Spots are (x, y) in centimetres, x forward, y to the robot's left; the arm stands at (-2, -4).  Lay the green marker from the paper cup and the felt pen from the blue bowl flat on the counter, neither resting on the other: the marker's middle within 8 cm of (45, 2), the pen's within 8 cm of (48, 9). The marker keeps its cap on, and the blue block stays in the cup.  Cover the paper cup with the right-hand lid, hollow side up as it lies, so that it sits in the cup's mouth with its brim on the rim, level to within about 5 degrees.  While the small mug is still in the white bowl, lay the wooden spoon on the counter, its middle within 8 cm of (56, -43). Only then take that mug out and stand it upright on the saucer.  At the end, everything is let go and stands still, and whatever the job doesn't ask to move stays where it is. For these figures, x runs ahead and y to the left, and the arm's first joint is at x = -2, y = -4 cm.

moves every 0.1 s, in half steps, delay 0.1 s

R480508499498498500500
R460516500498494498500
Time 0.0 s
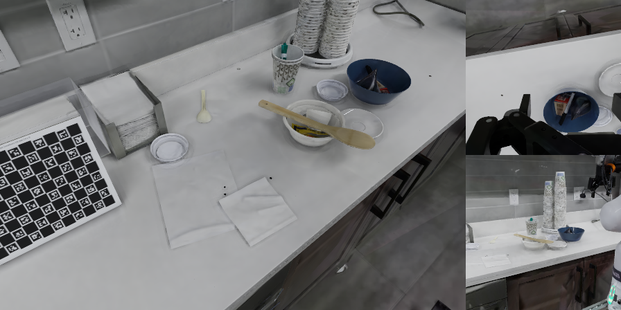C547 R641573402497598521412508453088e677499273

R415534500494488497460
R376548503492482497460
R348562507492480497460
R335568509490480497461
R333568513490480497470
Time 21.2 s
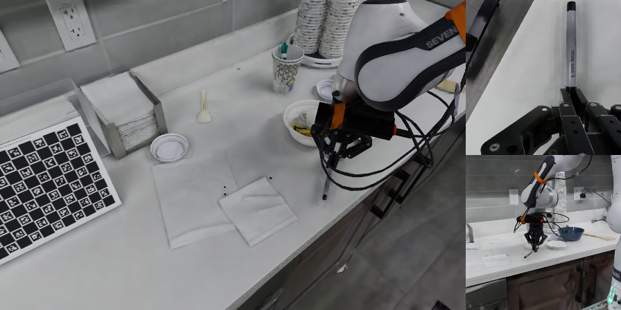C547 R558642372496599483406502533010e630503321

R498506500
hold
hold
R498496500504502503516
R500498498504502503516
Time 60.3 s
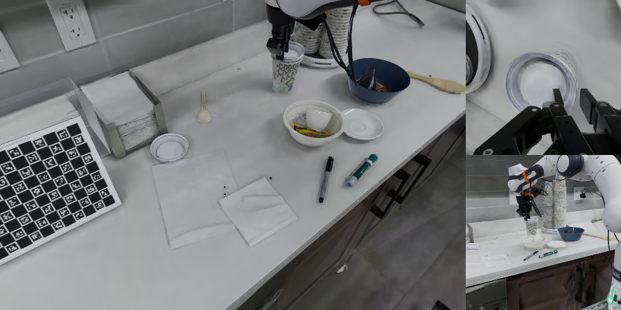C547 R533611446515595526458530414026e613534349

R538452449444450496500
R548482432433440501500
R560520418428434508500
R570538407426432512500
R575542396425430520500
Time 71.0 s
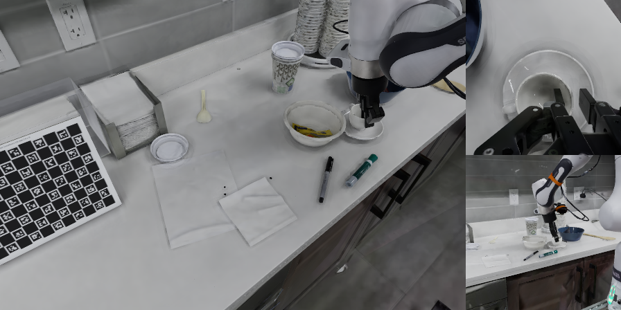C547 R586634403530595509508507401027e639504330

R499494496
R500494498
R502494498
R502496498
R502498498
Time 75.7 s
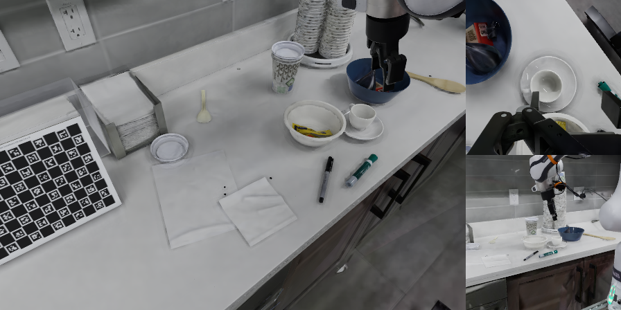C547 R583602402530595510508508401070e643498316

hold
hold
hold
hold
hold
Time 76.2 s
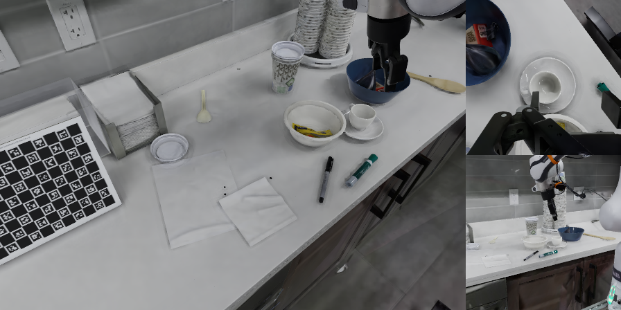C547 R584602402530595510508508401070e644497316

done
